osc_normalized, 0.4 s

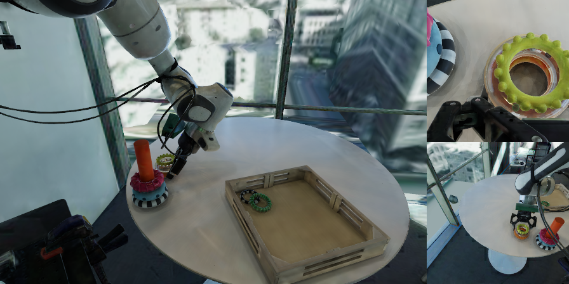R 520 214 8, -43 35 -83, 64 77 0, 84. Camera 206 -425 495, 55 69 -48, 78 -63 -1

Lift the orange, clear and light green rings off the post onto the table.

[-0.003, -0.001, 0.002, 0.000, 0.000, 0.000, -0.32]
